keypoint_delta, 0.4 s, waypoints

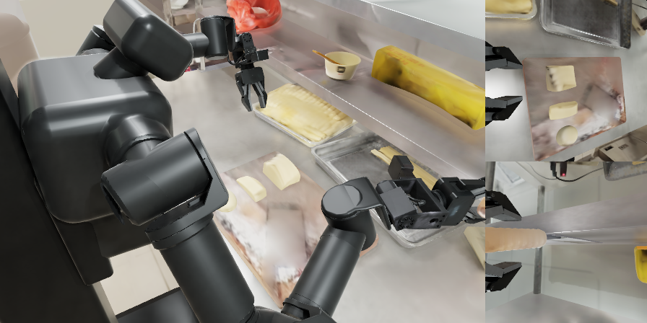R 493 496 491, 99 8 12, 8 -100 3, 59. L 46 596 1028, 23 85 -47, -90 0 -44, 41. Camera 818, 0 63 78, 100 0 0

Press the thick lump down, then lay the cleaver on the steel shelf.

R492496498499504500501496500 L500500501504499500496500496
